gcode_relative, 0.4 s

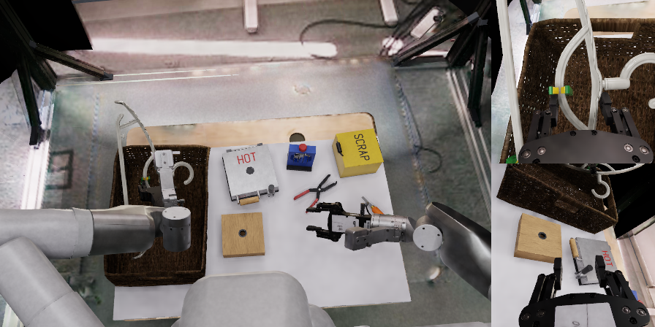R 312 -169 218, 28 90 -33, 83 -6 55, 38. L 447 221 174, 68 32 -65, 16 -94 -30, 47. Camera 14 -5 1238, 41 -1 -91, -7 -100 -2

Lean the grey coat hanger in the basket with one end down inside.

T1 G91 G1 X0.0 Y0.0 Z0.0 A0.0 B0.0 C0.0 S38.4
T2 G91 G1 X-19.0 Y2.0 Z-45.3 A2.6 B1.0 C-5.1 S8.9
